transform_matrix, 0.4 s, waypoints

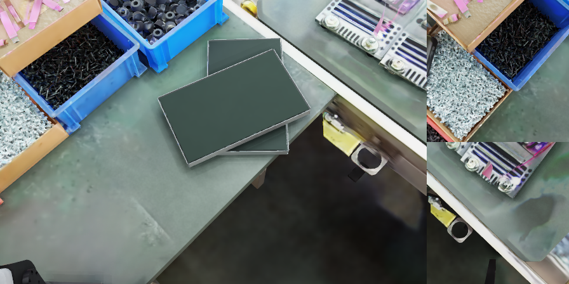R 272 -350 307, 45 1 -89, 0 -100 -1, 98. L 275 352 322, 50 0 -87, -2 -100 -1, 98. Camera -4 -1 697, 38 6 -92, 2 -100 -6
right matrix: 0.895 0.000 0.447 0.272 -0.007 -1.000 0.012 -0.350 0.447 -0.014 -0.895 0.307; gripper: 0.098
left matrix: 0.868 -0.017 0.497 0.275 -0.020 -1.000 0.001 0.352 0.497 -0.010 -0.868 0.322; gripper: 0.098

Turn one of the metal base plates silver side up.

left matrix: 0.875 -0.111 0.471 0.285 -0.110 -0.994 -0.031 0.319 0.471 -0.025 -0.882 0.302; gripper: 0.081
